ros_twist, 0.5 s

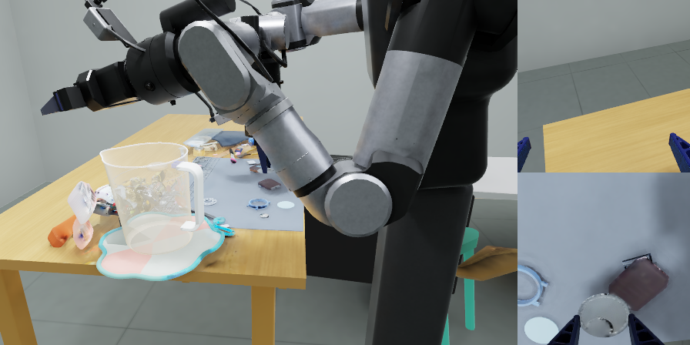R 274 -46 64, 0 0 -100, 0 -100 0, 37. L 534 221 240, 95 -14 -27, -15 -99 -2, 103. Camera 111 752 346, 21 -92 -34, -98 -22 0

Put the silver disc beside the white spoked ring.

right_twist: {linear: {x: 0.050, y: 0.067, z: -0.004}, angular: {x: 0.00, y: 0.01, z: 0.37}}
right_gripper: {position: 0.025}
left_twist: {linear: {x: 0.000, y: 0.000, z: 0.000}, angular: {x: 0.00, y: 0.00, z: 0.00}}
left_gripper: {position: 0.103}
